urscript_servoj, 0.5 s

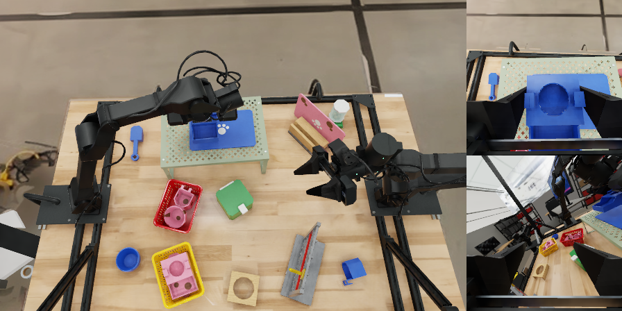R joints -8 39 18 18 -23 32, -25 -162 257, -25 97 -4, 82 19 -54, 79. L joints 18 116 115 -80 -30 -73, 214 95 204, 51 5 -86, 8 -100 -1, 74. Camera -308 7 1020, 43 0 -90, -2 -100 -2
servoj([-0.1406, 0.6778, 0.3201, 0.3163, -0.4029, 0.5636]) # right
rq_move(2) # right
servoj([0.3213, 2.0315, 2.0006, -1.3998, -0.5202, -1.2820]) # left
rq_move(18) # left

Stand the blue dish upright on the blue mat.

rq_move(0) # right
servoj([0.3335, 2.0324, 1.9747, -1.3675, -0.5145, -1.2670]) # left
rq_move(148) # left
